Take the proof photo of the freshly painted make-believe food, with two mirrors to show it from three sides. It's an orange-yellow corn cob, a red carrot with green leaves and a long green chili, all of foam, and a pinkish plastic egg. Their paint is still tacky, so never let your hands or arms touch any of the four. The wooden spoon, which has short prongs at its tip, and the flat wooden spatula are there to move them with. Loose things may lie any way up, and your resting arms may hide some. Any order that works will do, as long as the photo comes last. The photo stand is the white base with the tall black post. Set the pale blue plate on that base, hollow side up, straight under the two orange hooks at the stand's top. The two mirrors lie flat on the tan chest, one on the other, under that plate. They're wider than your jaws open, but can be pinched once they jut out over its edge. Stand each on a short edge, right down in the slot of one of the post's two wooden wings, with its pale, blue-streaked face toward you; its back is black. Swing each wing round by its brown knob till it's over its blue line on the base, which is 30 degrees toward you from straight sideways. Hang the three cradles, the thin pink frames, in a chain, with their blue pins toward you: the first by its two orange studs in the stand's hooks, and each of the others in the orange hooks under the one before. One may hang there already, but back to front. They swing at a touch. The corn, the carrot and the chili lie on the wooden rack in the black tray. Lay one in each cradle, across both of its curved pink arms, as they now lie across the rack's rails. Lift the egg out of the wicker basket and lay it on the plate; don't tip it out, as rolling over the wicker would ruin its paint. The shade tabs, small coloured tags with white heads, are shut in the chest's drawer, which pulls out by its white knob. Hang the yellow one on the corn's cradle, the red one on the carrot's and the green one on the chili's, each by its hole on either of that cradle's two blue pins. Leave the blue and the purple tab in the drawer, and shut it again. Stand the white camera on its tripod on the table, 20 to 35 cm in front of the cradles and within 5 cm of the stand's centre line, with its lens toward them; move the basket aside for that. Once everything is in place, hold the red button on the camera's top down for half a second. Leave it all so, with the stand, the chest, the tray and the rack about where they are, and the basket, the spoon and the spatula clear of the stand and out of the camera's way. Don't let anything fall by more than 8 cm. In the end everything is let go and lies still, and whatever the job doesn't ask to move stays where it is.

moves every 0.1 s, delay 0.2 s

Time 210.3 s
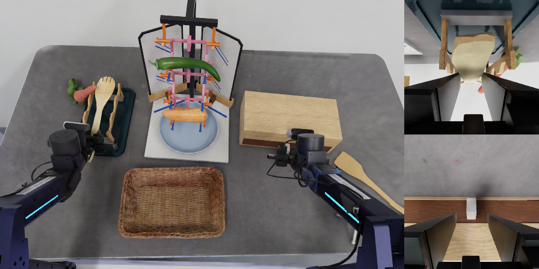C562 R574702344505579562400500508039 L425691356502553585400500502022

L498500498
L498503498
L498503499
L498502499
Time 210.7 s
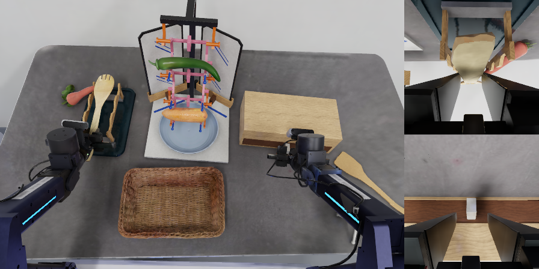C562 R574702344505579562400500508039 L425690355502554584400500502022

L498502499
L498502499
L499501499
hold
hold
